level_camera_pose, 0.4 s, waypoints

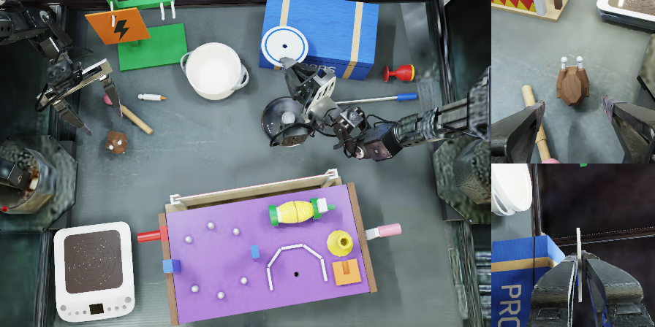R 68 811 373, -67 5 74, 6 -99 13, 3. L -304 891 281, 43 55 -72, -86 1 -50, 63. Camera 949, -1 98 21, 100 1 0
R517703343433505574506401513003 L424723320543555428414501450063

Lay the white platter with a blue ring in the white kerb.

R498686321411504546519412544000
